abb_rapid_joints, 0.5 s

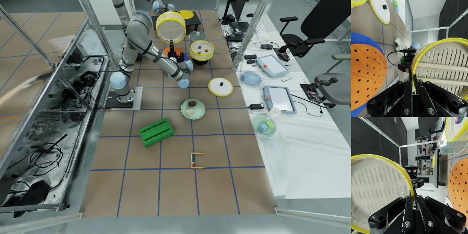R joints 84 -60 106 18 -18 -153, 399 -24 307, -3 96 29, -1 29 -96, 9. L joints -85 -83 -126 -81 15 22, 398 16 318, 1 -97 -24, 0 -24 97, 8. Camera 424 -1125 998, 0 49 -87, 100 -1 -1
T_ROB_R: MoveAbsJ [84.1,-60.2,105.5,17.6,-18.3,-153.0], vmax, fine, tool0;
T_ROB_R: g_MoveTo 8.5;
T_ROB_L: MoveAbsJ [-84.8,-83.2,-126.3,-80.8,14.5,21.5], vmax, fine, tool0;
T_ROB_L: g_MoveTo 8.2;

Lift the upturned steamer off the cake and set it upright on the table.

T_ROB_R: MoveAbsJ [84.1,-60.2,105.5,17.5,-18.3,-152.9], vmax, fine, tool0;
T_ROB_R: g_MoveTo 0.0;
T_ROB_L: MoveAbsJ [-84.8,-83.2,-126.3,-80.8,14.6,21.5], vmax, fine, tool0;
T_ROB_L: g_MoveTo 35.9;
